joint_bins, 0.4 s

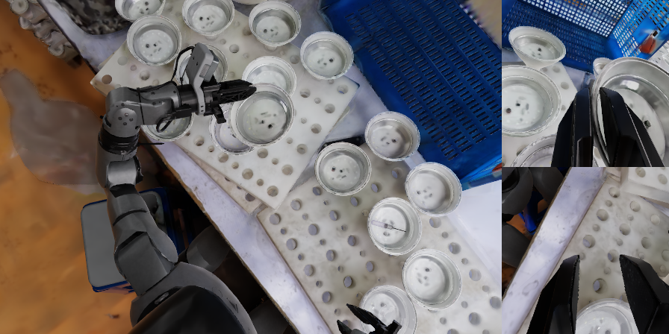R joints -50 -106 55 -17 52 -24 68, 192 -148 170, -5 70 -71, 90 34 27, 31. L joints -15 67 44 -4 -101 73 7, 316 268 245, 90 -37 -25, -23 -87 45, 7. Camera 132 43 849, 15 18 -97, 77 -64 0

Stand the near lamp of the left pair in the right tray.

116 130 117 128 136 145 143 99 107 124 91 118 126 123 126 0
